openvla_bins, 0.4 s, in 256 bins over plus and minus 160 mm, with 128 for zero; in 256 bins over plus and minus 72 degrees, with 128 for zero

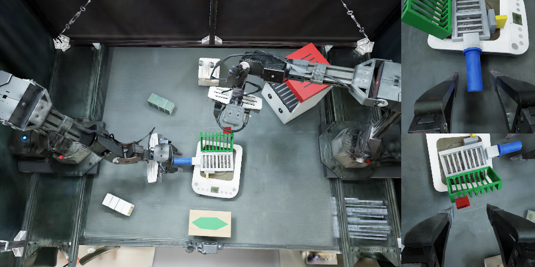R 79 -36 878, -17 65 74, -97 -24 -1, 44. L -70 93 959, 78 17 60, 1 96 -28, 43. Camera 990, 0 -30 -95

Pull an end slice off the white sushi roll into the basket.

124 141 104 130 119 170 208 123 121 105 128 128 128 178
